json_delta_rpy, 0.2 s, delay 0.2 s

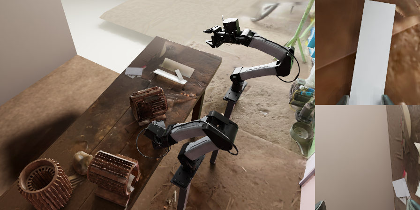R 256 -343 290, 91 -22 -36, -36 6 -93, 60. L 193 257 17, 38 -42 -82, -67 -74 6, 24. Camera -186 859 1093, 37 -56 -75, -84 -54 -1

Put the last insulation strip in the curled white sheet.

{"left": {"position": {"x": -0.5, "y": 0.4, "z": -0.2}, "rotation": {"roll": -0.3, "pitch": 0.0, "yaw": 0.2}, "grip": 0.21}}
